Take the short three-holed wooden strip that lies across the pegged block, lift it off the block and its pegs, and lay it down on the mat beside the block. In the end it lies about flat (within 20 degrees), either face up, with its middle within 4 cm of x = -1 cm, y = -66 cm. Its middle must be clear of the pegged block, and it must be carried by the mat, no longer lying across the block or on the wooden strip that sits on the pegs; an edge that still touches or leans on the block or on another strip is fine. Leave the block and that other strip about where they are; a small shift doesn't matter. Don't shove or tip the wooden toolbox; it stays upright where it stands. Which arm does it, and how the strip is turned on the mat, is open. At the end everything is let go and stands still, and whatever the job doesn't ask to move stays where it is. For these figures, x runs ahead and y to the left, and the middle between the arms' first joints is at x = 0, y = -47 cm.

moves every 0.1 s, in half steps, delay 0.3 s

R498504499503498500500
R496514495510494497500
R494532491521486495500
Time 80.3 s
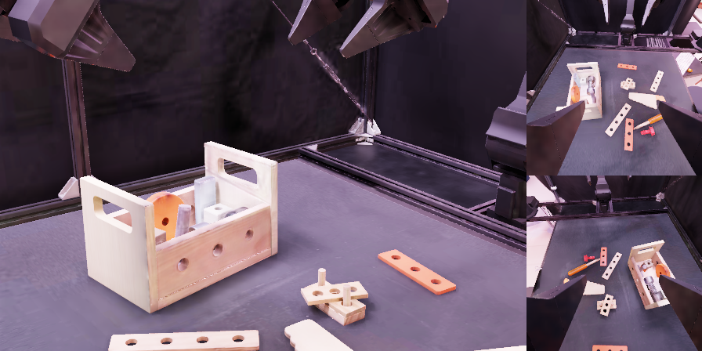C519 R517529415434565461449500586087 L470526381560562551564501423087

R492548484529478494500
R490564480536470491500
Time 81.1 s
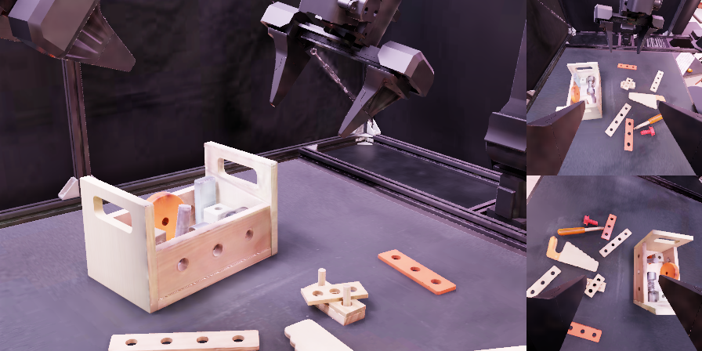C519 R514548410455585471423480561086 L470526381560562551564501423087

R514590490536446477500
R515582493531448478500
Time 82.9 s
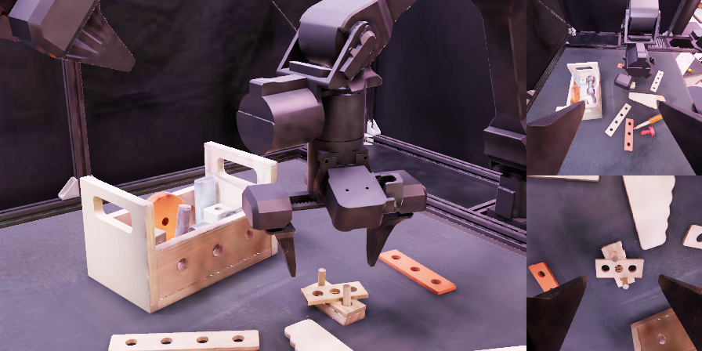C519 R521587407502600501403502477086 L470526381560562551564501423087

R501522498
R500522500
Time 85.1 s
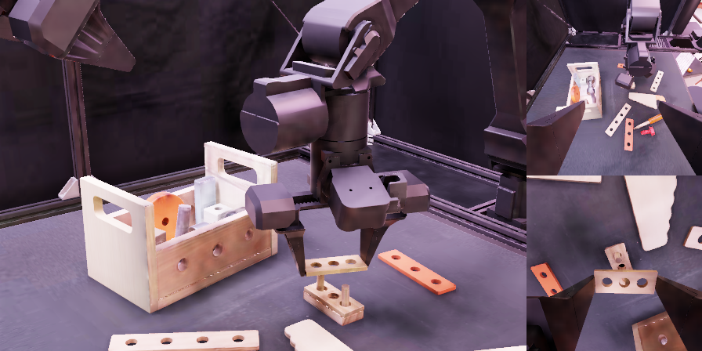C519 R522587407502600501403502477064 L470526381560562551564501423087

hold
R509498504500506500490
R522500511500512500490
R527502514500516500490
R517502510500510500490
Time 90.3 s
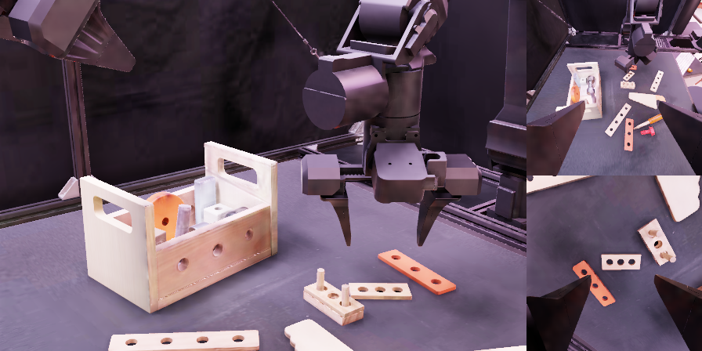C519 R537582415501600501400501503076 L470526381560562551564501423087

hold
hold
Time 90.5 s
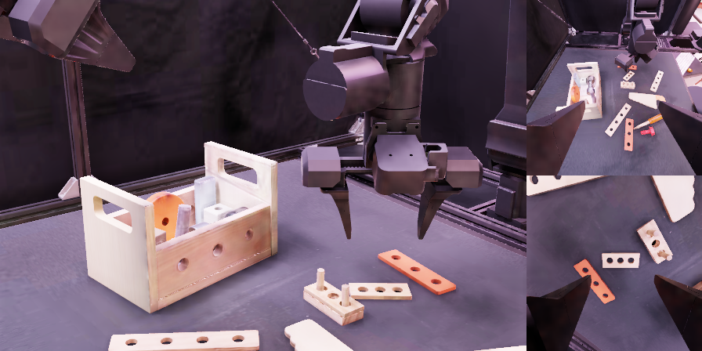C519 R536581415501600501400501503076 L470526381560562551564501423087

hold
hold
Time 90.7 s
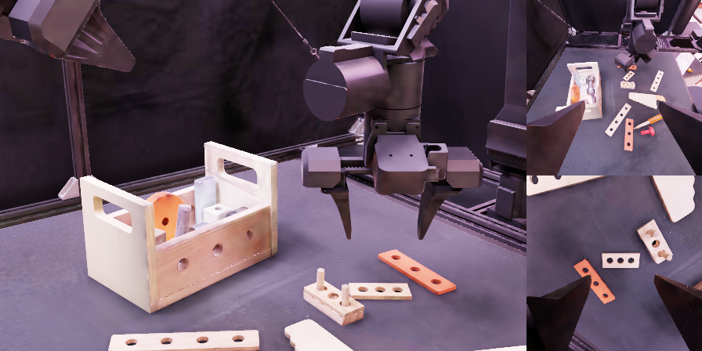C519 R537581415501600501400501503076 L470526381560562551564501423087

hold
hold
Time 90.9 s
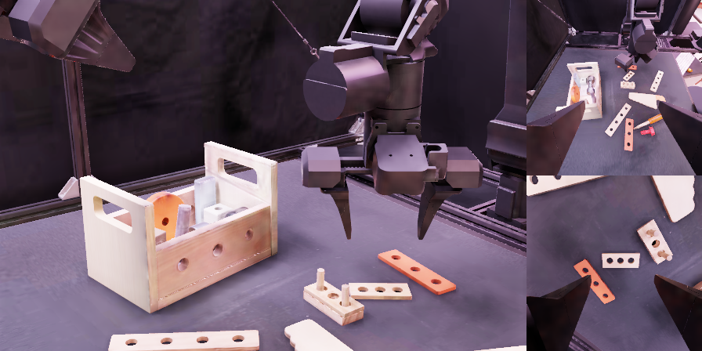C519 R536581415501600501400501503076 L470526381560562551564501423087

hold
hold
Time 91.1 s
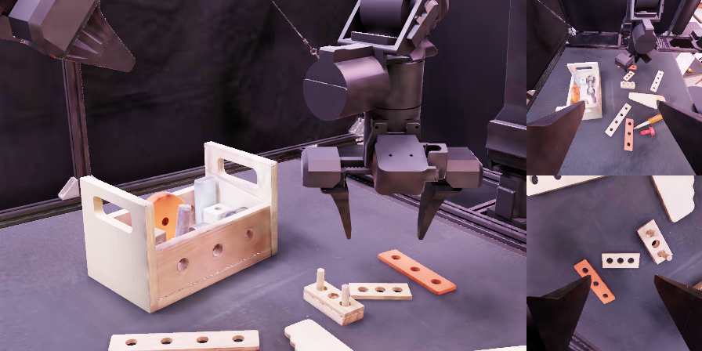C519 R536581415501600501400501503076 L470526381560562551564501423087

hold
hold
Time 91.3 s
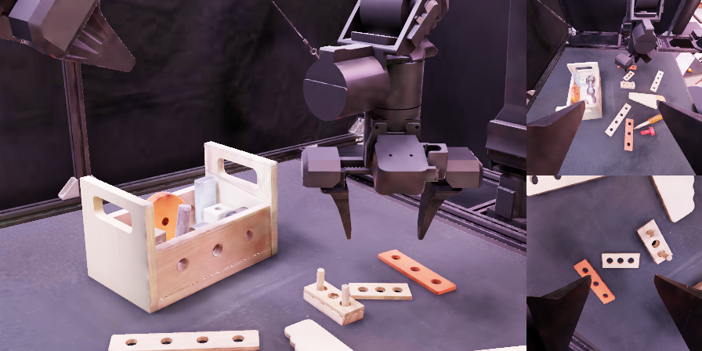C519 R536581415501600501400501503076 L470526381560562551564501423087

hold
hold
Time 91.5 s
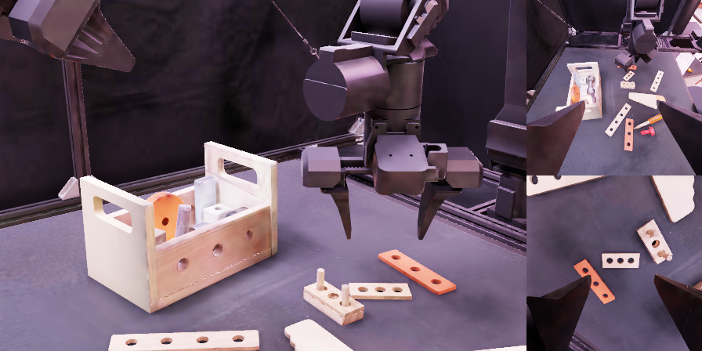C519 R536581415501600501400501503076 L470526381560562551564501423087

done
